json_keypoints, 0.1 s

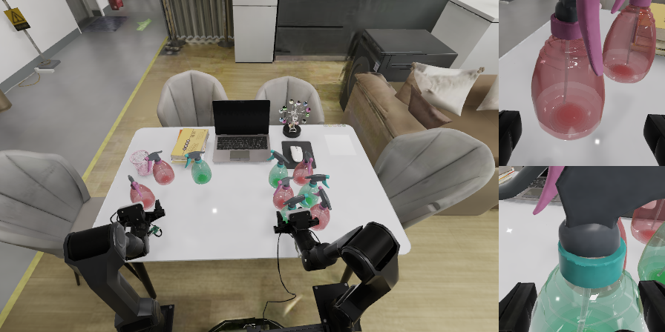R 314 -173 94, 93 15 -34, 16 -99 1, 69. L 373 386 84, 91 25 -34, 26 -97 -1, 89. Camera -115 0 864, 66 -3 -75, -5 -100 0
{"right": {"points": [202.7, -190.7, 135.0, 307.0, -129.0, 93.7, 321.3, -216.9, 94.7]}, "left": {"points": [264.6, 356.5, 124.8, 387.5, 333.3, 83.4, 359.4, 438.5, 84.0]}}

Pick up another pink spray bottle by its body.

{"right": {"points": [201.2, -194.0, 129.7, 306.9, -144.2, 86.8, 317.6, -209.5, 88.3]}, "left": {"points": [268.8, 363.2, 128.4, 394.5, 340.2, 95.4, 366.0, 446.4, 95.8]}}
